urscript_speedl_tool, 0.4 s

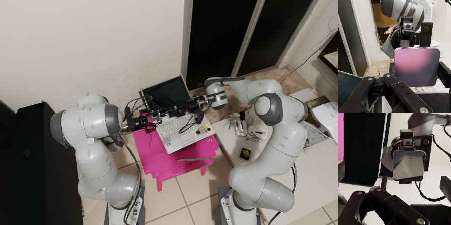R -18 1019 632, -94 -1 -33, 6 -99 -14, 81. L -79 1021 607, 95 1 32, 32 14 -94, 65. Camera 1388, -2 85 53, 100 2 0

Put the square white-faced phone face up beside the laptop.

speedl(in_tool([-0.001, -0.001, 0.008, 0.00, 0.01, 0.00]), a=5) # right
rq_move(22) # right
speedl(in_tool([0.000, 0.000, 0.016, 0.00, 0.00, 0.00]), a=5) # left
rq_move(185) # left
